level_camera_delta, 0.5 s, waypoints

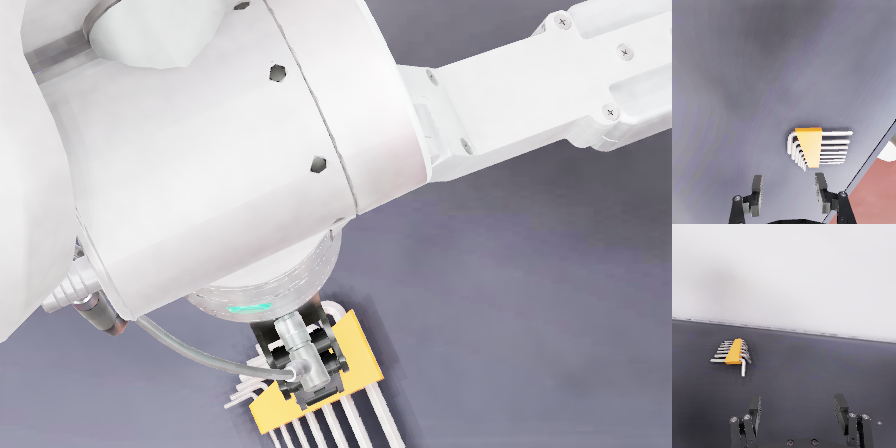R 221 560 157, -14 58 80, 99 1 17, 70. L -62 640 71, -5 100 -3, 43 -1 -90, 51. Camera 718, -6 99 15, 100 6 0

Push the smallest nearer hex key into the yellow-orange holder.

L500488494500501502515
